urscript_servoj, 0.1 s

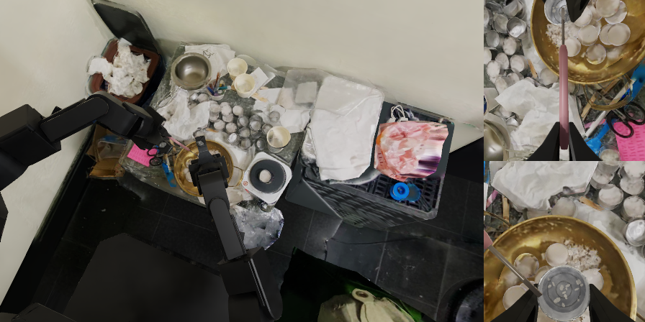R joints -33 12 44 -87 -31 -4 65, 501 -4 109, 47 39 -79, 62 -78 -2, 37. L joints 63 -32 -65 77 29 -63 -42, 511 117 173, 23 -36 -91, -90 27 -33, 7. Camera 293 -206 1062, 25 10 -96, 38 -92 0
servoj([-0.5706, 0.2169, 0.7652, -1.5118, -0.5477, -0.0773, 1.1290]) # right
rq_move(160) # right
servoj([1.1031, -0.5578, -1.1297, 1.3460, 0.5145, -1.1028, -0.7384]) # left
rq_move(238) # left

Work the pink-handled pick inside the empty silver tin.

servoj([-0.5718, 0.2714, 0.7015, -1.5120, -0.5262, -0.1647, 1.1744]) # right
rq_move(176) # right
servoj([1.0787, -0.6448, -1.1090, 1.3047, 0.5421, -1.1453, -0.6527]) # left
rq_move(255) # left
